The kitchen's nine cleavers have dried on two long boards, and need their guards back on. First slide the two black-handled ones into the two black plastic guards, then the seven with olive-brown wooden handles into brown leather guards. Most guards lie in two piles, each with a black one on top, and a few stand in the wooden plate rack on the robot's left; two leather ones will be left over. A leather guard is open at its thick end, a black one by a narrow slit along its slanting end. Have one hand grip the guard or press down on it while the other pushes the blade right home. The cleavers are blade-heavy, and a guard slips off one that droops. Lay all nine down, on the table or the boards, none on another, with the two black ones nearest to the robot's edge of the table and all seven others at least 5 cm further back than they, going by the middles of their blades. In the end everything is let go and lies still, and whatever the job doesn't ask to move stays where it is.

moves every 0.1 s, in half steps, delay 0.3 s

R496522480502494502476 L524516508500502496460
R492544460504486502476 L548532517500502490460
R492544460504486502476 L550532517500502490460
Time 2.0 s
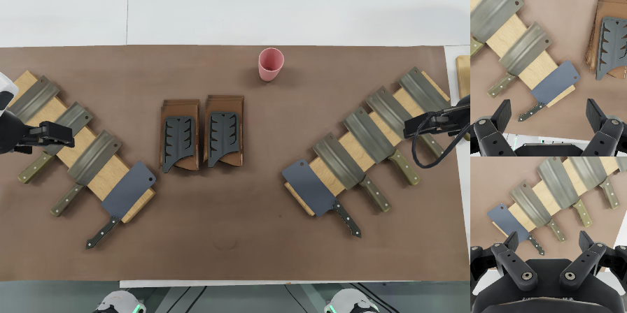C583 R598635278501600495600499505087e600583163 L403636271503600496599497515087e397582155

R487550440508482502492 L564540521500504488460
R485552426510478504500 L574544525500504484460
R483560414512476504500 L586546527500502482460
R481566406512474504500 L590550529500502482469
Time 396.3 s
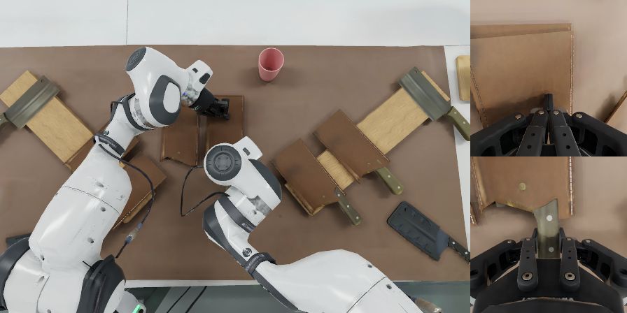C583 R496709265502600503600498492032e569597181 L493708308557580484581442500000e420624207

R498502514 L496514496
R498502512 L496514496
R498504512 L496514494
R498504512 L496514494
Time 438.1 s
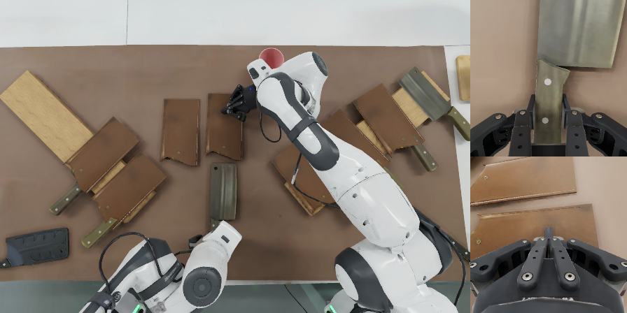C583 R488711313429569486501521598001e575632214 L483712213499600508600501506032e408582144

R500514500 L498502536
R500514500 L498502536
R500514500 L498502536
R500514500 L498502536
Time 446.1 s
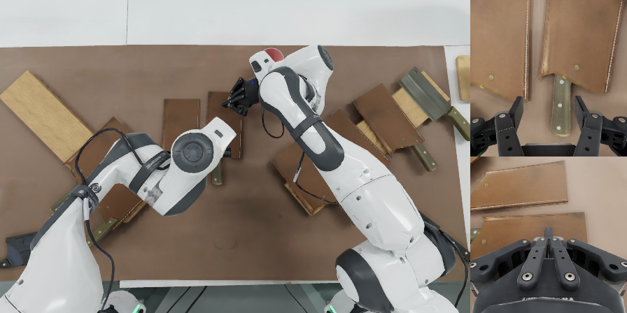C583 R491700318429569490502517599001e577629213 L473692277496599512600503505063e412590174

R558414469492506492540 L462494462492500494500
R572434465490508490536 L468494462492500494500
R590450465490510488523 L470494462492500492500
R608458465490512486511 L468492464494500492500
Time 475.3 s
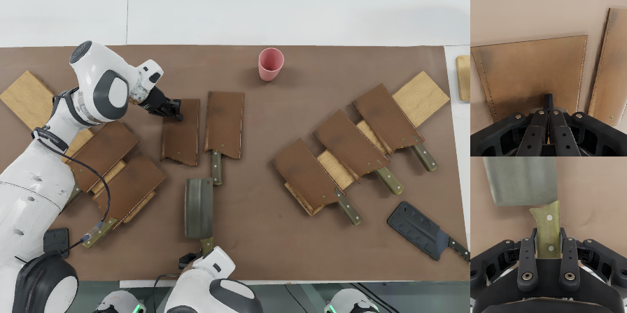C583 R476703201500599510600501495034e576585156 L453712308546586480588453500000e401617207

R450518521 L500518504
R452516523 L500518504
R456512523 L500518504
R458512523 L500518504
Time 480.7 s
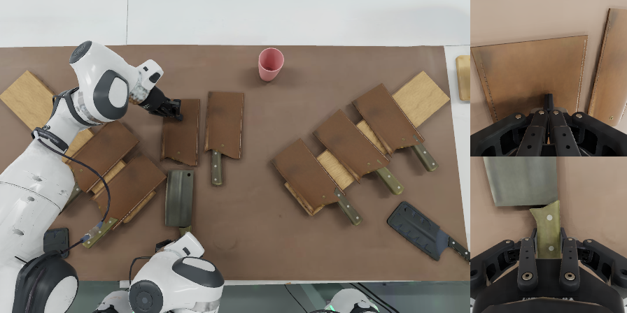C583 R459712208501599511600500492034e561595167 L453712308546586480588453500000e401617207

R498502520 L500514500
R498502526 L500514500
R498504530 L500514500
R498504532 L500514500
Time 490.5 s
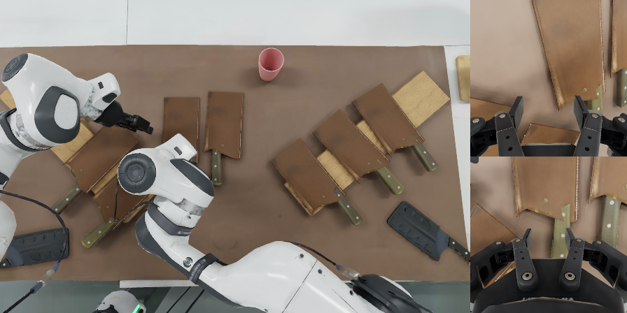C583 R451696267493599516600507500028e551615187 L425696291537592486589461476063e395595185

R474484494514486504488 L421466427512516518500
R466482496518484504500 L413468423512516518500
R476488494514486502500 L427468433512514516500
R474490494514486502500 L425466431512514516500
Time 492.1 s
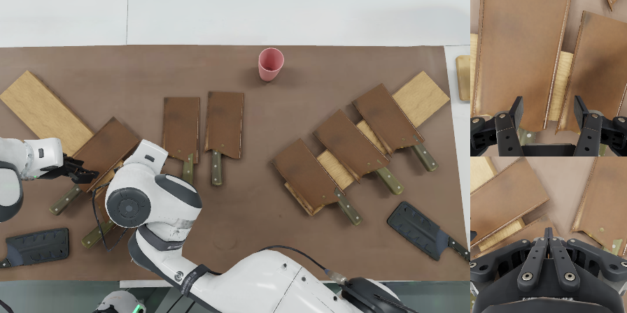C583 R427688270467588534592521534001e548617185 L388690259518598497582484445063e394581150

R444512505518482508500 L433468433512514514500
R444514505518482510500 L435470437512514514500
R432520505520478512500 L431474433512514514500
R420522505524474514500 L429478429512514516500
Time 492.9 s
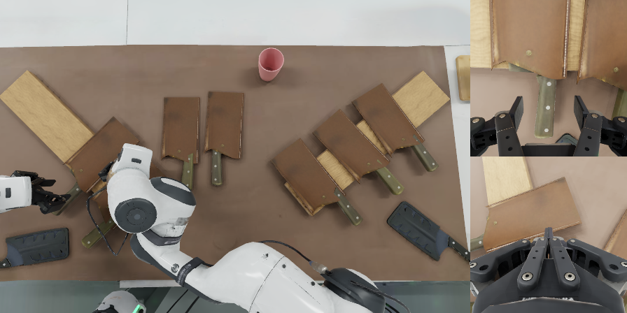C583 R411689272450577541580523555001e543626187 L371689245511599504575494435063e395581135

R444514501514484510500 L486512484504504508500
R450514501512486510500 L486506488502502508500
R458512499508488508500 L488500492502502508500
R464510498506490508500 L488498494502502508500
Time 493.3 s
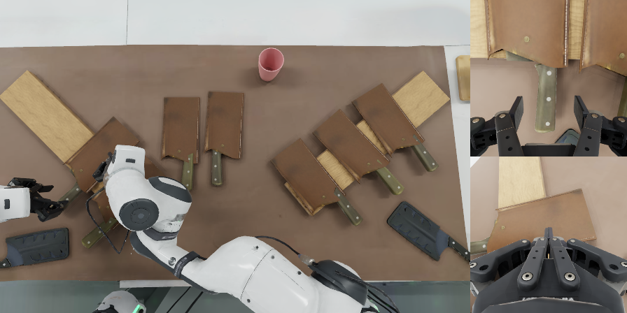C583 R404691274443571542574521564001e540634188 L370693243510599506574496433063e395581132

R472506498504492506500 L488496496502502506500
R474506496504494506500 L490492496500502506500
R476506496504494506500 L490490496500502506500
R474508496504492506500 L490488498500502506500
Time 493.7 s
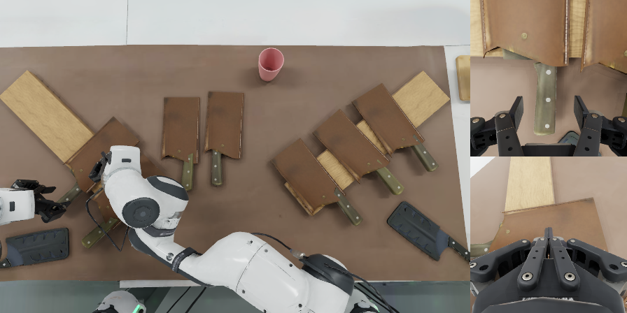C583 R399692274439567542570520569001e537641189 L370695242510599507574497433063e395581132

R476508494502494506500 L490488498500502506500
R482508494500496504500 L490488498500502506500
R488506494 L490488498500502506500
R492506494 L490488498500502506500
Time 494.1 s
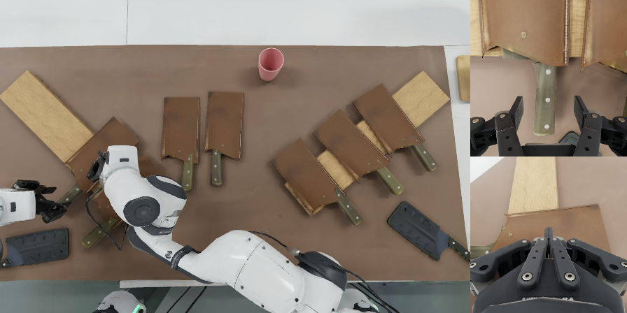C583 R396692275436565542567519572001e536646189 L370695242510599507574497433063e395581132

R494504492 L492486500
R494506492 L496486500
R496506490 L498486502
R496508490 L500486502
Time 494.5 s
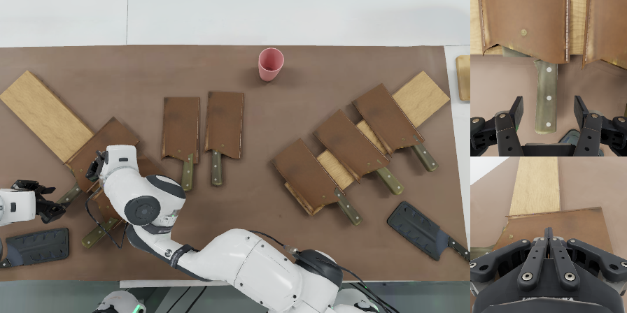C583 R395692275436564542566519572001e536648189 L368695242508600506573498432063e394581132

R496508490 L500486502
R496508490 L500486502
R496508490 L500486502
R496508490 L500488500
R496508490 L500490498
R498508492 L502494496
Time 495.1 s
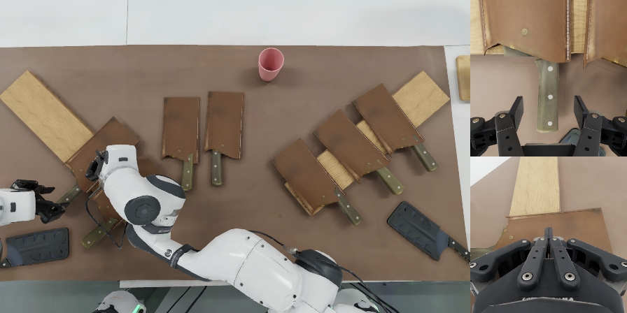C583 R395692275435564542566519572001e536649189 L368694242507600506573499432063e394581132

R500506498 L502496494
R504502502 L502498494
R504500504 L502500494
R504500504 L502500494
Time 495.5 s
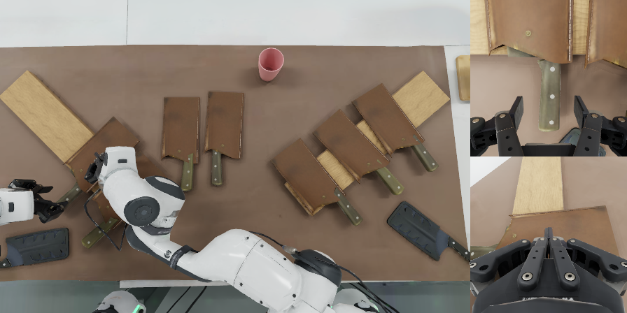C583 R394693274435564541566520573001e536649189 L368693242507599507573500432063e394581131

R504500502 L502500494
L502500494
L502500494
L502500494
L502500494
L502498496
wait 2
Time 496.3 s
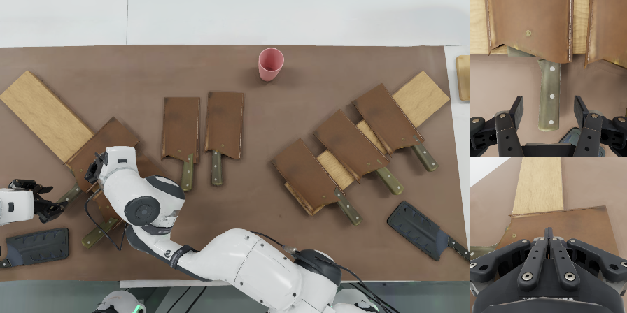C583 R394693274435564541566520573001e536649189 L368693242507600507574500432063e394581131

hold
hold
hold
R500512498 L500514500
R500524498 L502526502
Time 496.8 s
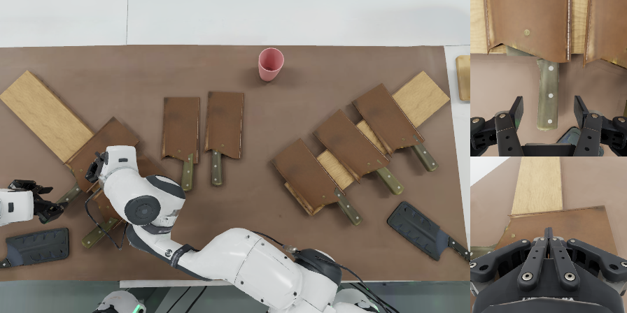C583 R394693274435564541566520572001e536649189 L368693242507600507574499432063e394581131

R500536498 L502538502
R500544500 L502550506
R498540500 L500552510
R496534502 L498552512
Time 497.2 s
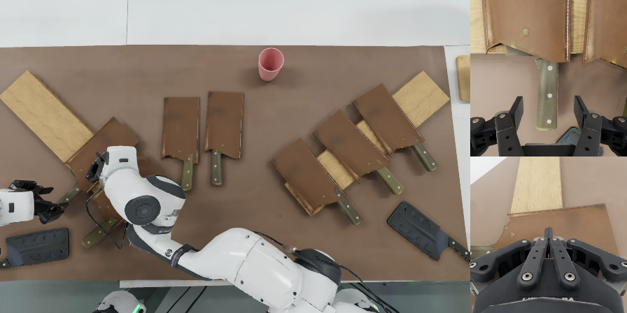C583 R395695274436565541566521572001e536650190 L369694241507600506574499432063e394581131

R496524504 L498550512
R496516504504500504500 L498546512
R494508506504500504500 L498538512
R496510506 L498536512
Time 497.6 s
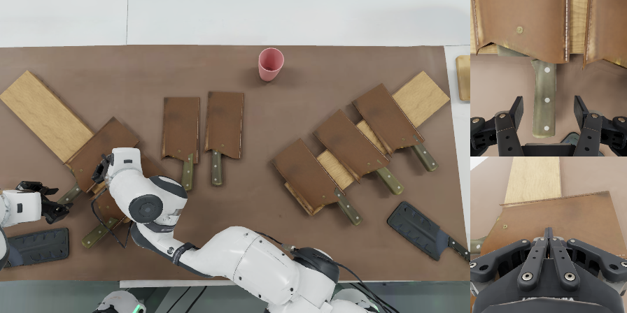C583 R395702273436566540566521572001e535652190 L369699241507600506574499432063e393581133

R496516506 L498534512
R496518506 L498532512
R496518506 L500532512
R496518506 L500532512
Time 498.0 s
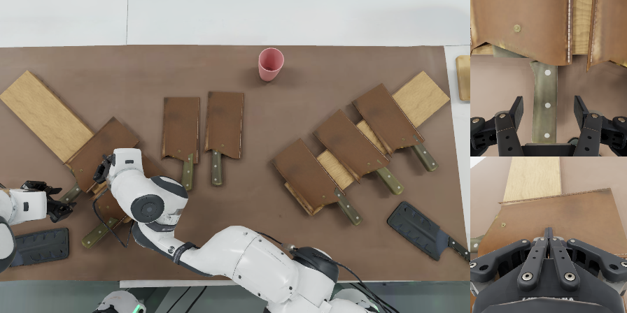C583 R395703273436566540566521572001e535653190 L369703241507600506573499432063e393581136

R496518504 L500528510
R496516504 L498526510
R496516504 L498522510
R498516504 L498520510
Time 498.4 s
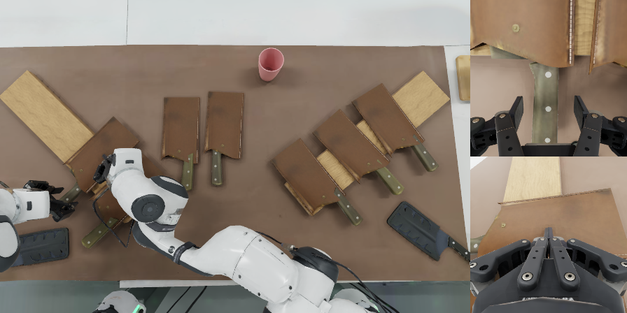C583 R395703273436565540566521572001e535653190 L369704242506600506573499432063e393581137

R498516504 L500518510
R498516504 L500518510
R498516504 L500516508
R498516504 L500514508
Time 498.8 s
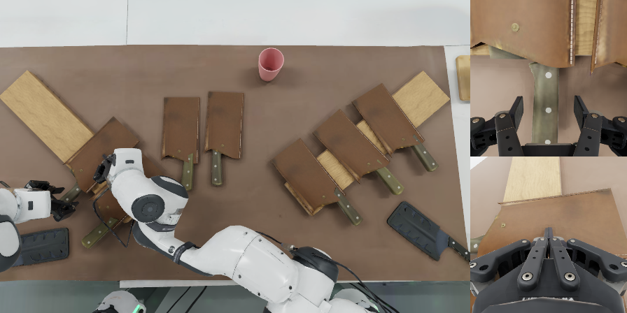C583 R395703273436565540566521572001e535653190 L369705242506600506574500432063e393581138

R498516504 L502512508
R498518502 L502510506
R500516502 L502508506
R500516502 L502506506
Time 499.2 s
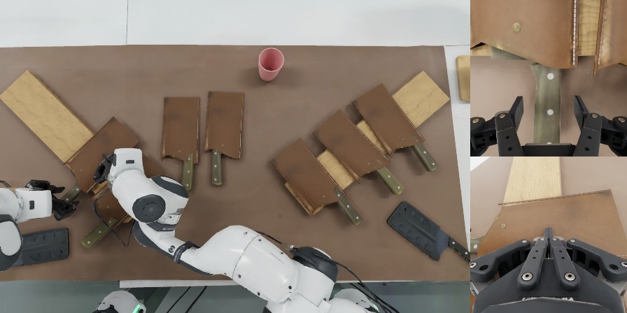C583 R395703274435564540566521572001e535654190 L369706242506600506574500432063e392581138

R500516502 L504506506
R500516502 L504506506
R500516502 L504506506
R500516500 L504506506
R500516500 L502506506
R500516500 L504506504
R500516500 L504504504
R500516500 L504504502
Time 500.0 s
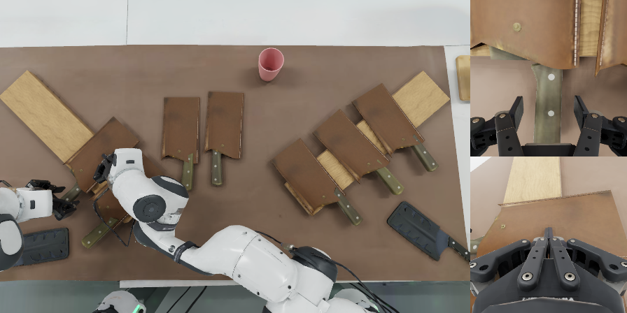C583 R394703274435564541566521572001e535654190 L369706242506600506574500433063e392581139

R500516500 L504502502
R500516500 L502502502
R500516500 L502502502
R500516500 L502502502
R500516500 L504502504
R500516500 L504502504
R500516500
R500516500
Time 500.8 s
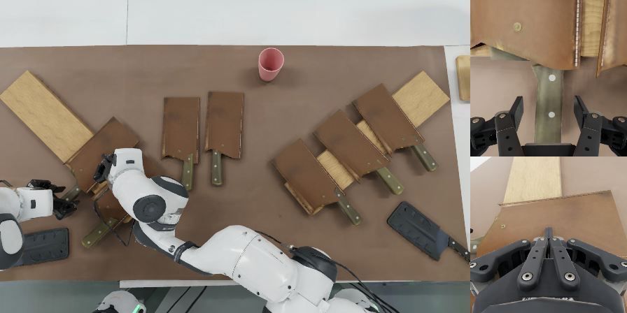C583 R394703274435564541566521572001e535654190 L369707243506600506574500433063e392581139

R500516500 L502500502502500498460
R500514500 L500500502500500498460
R500514500 L500500500500500500460
R500514500 L500500500500500500460
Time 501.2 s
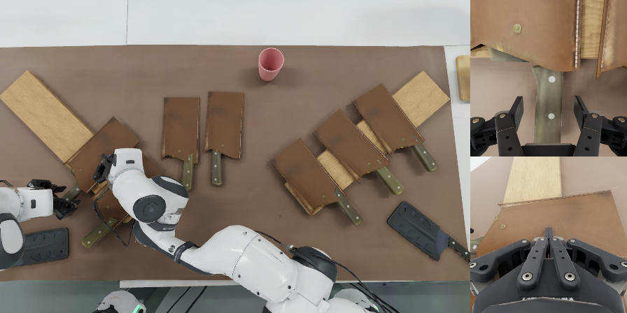C583 R394703274435564541566521572001e535654190 L369707243507600507574499433054e392581140

R500514500 L500500500500500500468
R500514500 L500500500500500500468
R500514500 L500500500500500500468
R500514500
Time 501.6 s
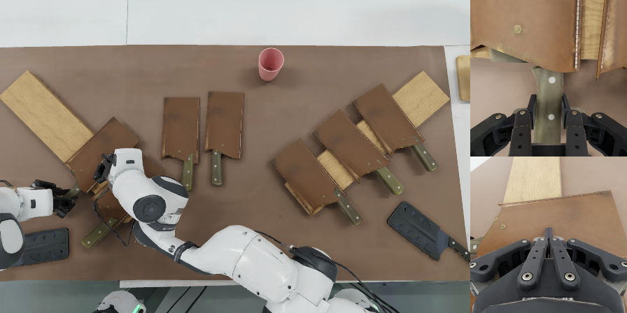C583 R394703274435564541566521572001e535654190 L369707243507600507574499433032e392581140

R500514500
R500514500
R500514500
R502514500
R502514500
R502514500
R502514500
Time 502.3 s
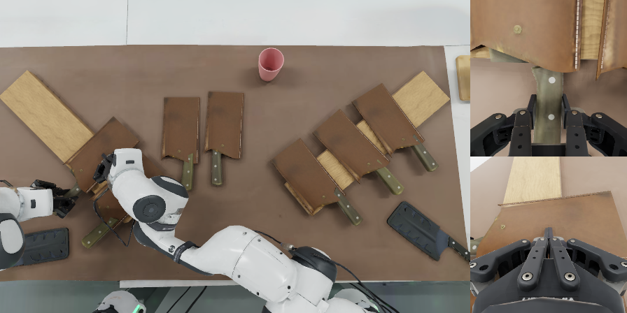C583 R394703274435563541566520573001e535655190 L369707243507600507574499433032e392581140

R502514500 L502500504
R502514500 L506500508
R502514500 L510500510
R502514500 L512500514
R502514500 L516500518
R502514500 L520500522
R502514500 L522502526
R502514500 L524502528
R502514500 L528502532
R502514500 L530502534
R502514500 L530502534
R502514498 L530502534
R502514498 L530502534
R500514498 L530502532
R500514498 L530502532
R500514498 L530500532
R500514498 L530500532
R500514496 L530500532
R500514496 L530502532
R500514496 L530500532
R500514496 L530500532
R500514496 L530500532
R500514496 L530500532
R500514496 L500500500
R500514496
R500514496
R500514496
R500514496
R502514496
R500514496
R500514496
R500514496
R502514496
R502514496
R500514496
R502514496
R502514496
R502514496
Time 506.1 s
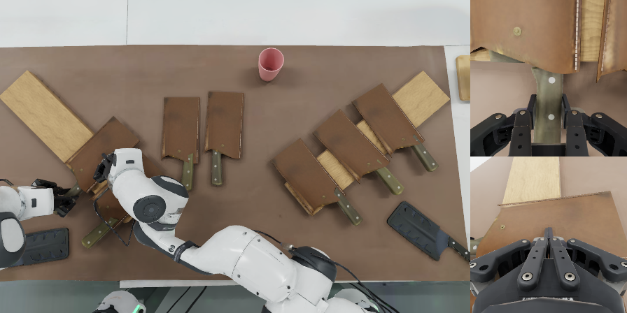C583 R394703274435563541566520573001e535655190 L369707243507600507574499433032e392581140

R502514496
R502514496
R502514496
R502514496
R502514496
R502514496
R502514496
R502514496
R502514496
R502514496 L500496500498500502490
R502514496 L500492500
R502514496 L498490498496500504490
R502514496 L498486498494500506490
R502514496 L498486498494500506490
R502514496 L498486498496502506490
R502514496 L500488502496502506490
R502514496 L504488506496502506490
R502514496 L506488510496504506490
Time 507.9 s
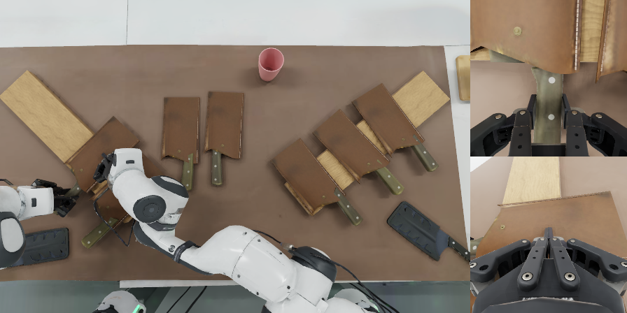C583 R394703275435563542566520573001e535655190 L370707243507600506575499434032e392581140

R502514496 L510488514496504506490
R502514496 L512488518496504506490
R502514496 L516488522496504506490
R502514496 L518490524496504506490
R502514496 L520490528498506506490
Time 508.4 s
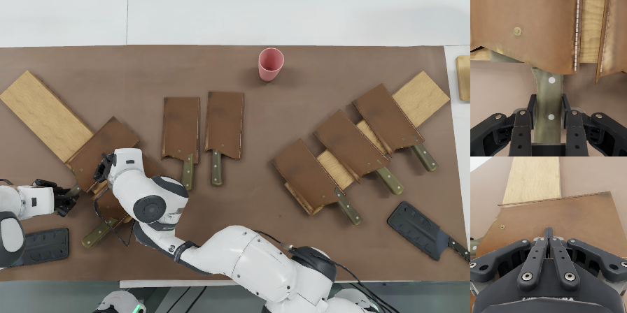C583 R394703275435563542566520573001e535655190 L370707243507600506575499434032e392581140

R500514496 L522490532498506506490
R500514494 L524492534498506506490
R500514494 L522492534498508506490
R500516492 L520492532498508506490
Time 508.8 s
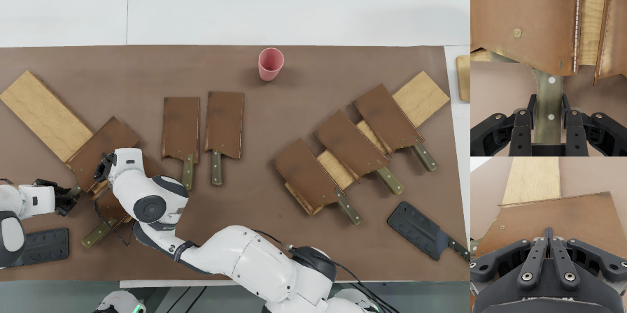C583 R394703275435563542566520573001e535655190 L371707244507600506576498435032e392581140

R498516490 L518492530498508506490
R498514490 L518492530498508506490
R498514490 L518492528498508506490
R498514490 L516492528498508506490
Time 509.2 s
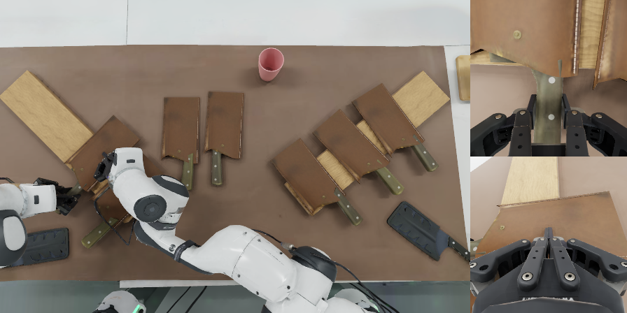C583 R395703275435563542566520572001e535655190 L372706245507600506576498435032e392581141

R498514490 L516492528498508506490
R498514490 L516492528498508506490
R498514490 L516492526498508506490
R498514490 L514492526498508506490
R498514490 L514492524498508506490
R498514490 L514492524498508506490
R498514490 L512492524498508504490
R498514490 L512492522498508504490
R498514490 L512492522498508504490
R498514490 L512492522498508504490
R498514490 L512492520498508504490
R498514490 L510492520498508504490
R498514490 L510494518498508504490
R498514490 L508494516498506504490
R498514490 L508494514498506504490
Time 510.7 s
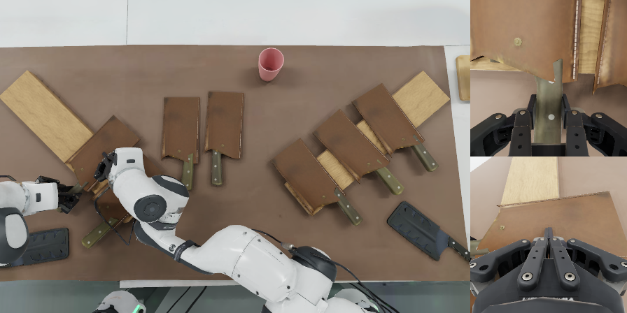C583 R395703275435563542566520572001e535655190 L372706246507600505576498435032e392581142

R498514490 L506494512498506504490
R498514490 L506494512498506504490
R498514490 L504494510498506504490
R498514490 L504494508498506504490
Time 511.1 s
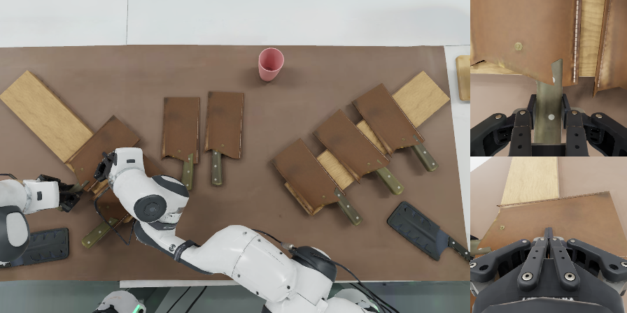C583 R395703275435563542566520572001e535655190 L373706247506600505575499434032e392581143

R498514490 L502494508498506504490
R498514490 L502494506498506504490
R498514490 L502494506498506504490
R498514490 L500494506498506504490
R498514490 L500494504498506504490
R498514490 L500494504498504504490
R498514490 L500494504498504504490
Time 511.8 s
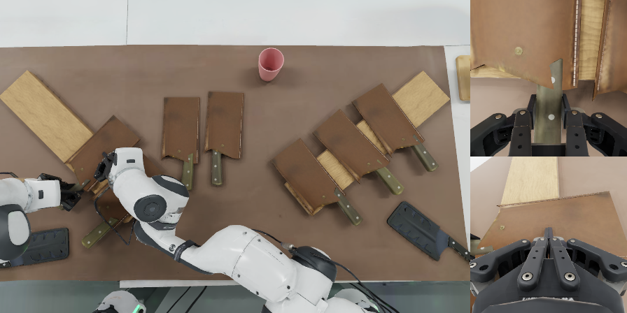C583 R395703275435563542566520572001e535655190 L374706247506600505575499434032e392581143

R498514490 L498494502498504504490
R498514490 L498494502498506504490
R498514490 L498494502498506504490
R498514490 L496494502498506504490
R498514490 L496494502498506504490
R498514490 L498498500500502502531
R498514490 L500500500500500500531
R498514490 L500500500500500500531
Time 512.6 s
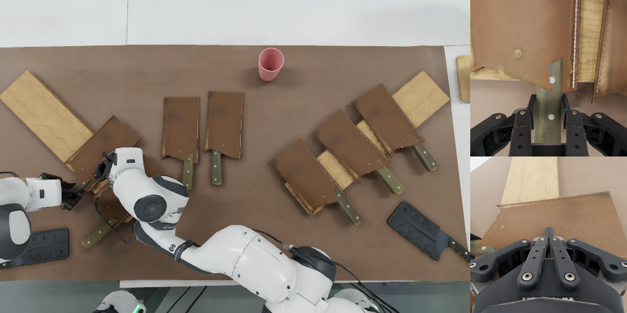C583 R395703275435563542566520572001e535655190 L374706248506600505575499434032e392581143

R498514490 L498500498500500500524
R498500492 L496500498500500500512
R498484494498500500500 L494500496
R500470496 L492470494
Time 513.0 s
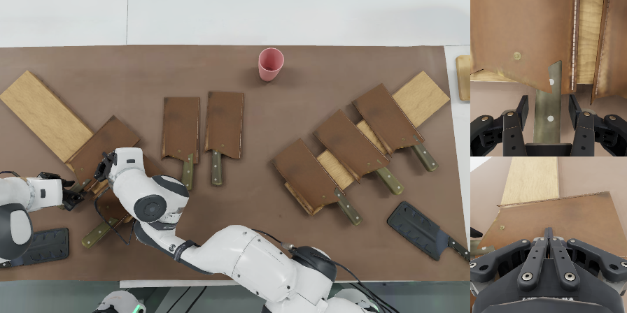C583 R395703275435563542566520572001e535655190 L375706248506600505575499434063e392581143

R500456498 L490440494
R500456498 L490440492
R506448494 L482422486
R512438492 L472412482
R518432490502500498500 L464404478
